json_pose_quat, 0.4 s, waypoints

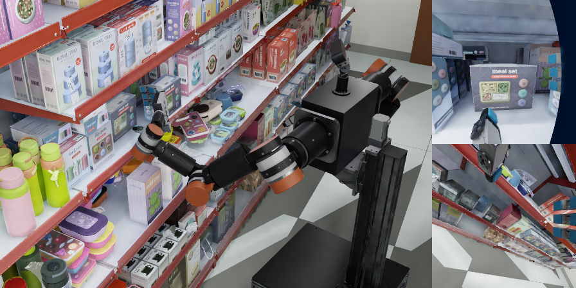R 566 -492 -278, 69 14 -71, -15 99 5, 141, tips -102 -34 150, -164 -200 127, -135 -219 125, -105 -237 123. L 743 460 95, 84 51 -19, 54 -71 45, 140, tips -104 35 147, -153 199 131, -124 217 129, -92 229 129. Base. Head 30 30. Camera -807 1923 1256, 52 -67 -52, -79 -61 0
{"right": {"position": [0.566, -0.492, -0.278], "rotation": [0.377, -0.060, 0.923, 0.050], "gripper": 0.141, "thumb": [-0.102, -0.034, 0.150], "index": [-0.164, -0.200, 0.127], "middle": [-0.135, -0.219, 0.125], "ring": [-0.105, -0.237, 0.123]}, "left": {"position": [0.743, 0.460, 0.095], "rotation": [0.023, -0.674, -0.377, -0.635], "gripper": 0.140, "thumb": [-0.104, 0.035, 0.147], "index": [-0.153, 0.199, 0.131], "middle": [-0.124, 0.217, 0.129], "ring": [-0.092, 0.229, 0.129]}, "base": [0.000, 0.000, 0.000], "head": [0.524, 0.523]}

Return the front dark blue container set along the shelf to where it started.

{"right": {"gripper": 0.142}, "left": {"position": [0.736, 0.475, 0.111], "rotation": [0.023, -0.675, -0.376, -0.634], "gripper": 0.102, "thumb": [-0.102, 0.048, 0.144], "index": [-0.130, 0.164, 0.143], "middle": [-0.102, 0.181, 0.142], "ring": [-0.070, 0.191, 0.139]}, "base": [0.000, 0.000, -0.002], "head": [0.522, 0.524]}
